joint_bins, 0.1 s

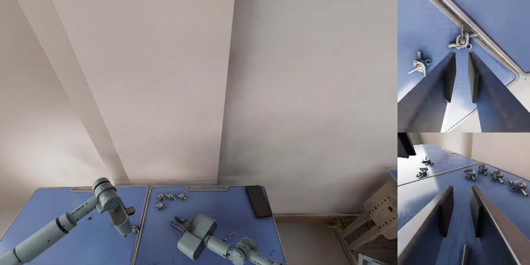R joints 128 -84 -162 -59 62 1 -27, 435 110 36, 54 76 -37, 82 -58 0, 22. L joints -105 -72 135 -105 -19 99 3, 405 311 57, 0 1 -100, -78 -63 0, 16. Base. Camera 72 1 872, 75 1 -66, 0 -100 -1

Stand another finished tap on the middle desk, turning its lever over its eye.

128 128 128 128 128 128 128 63 127 125 129 135 129 124 129 46 128 128 128
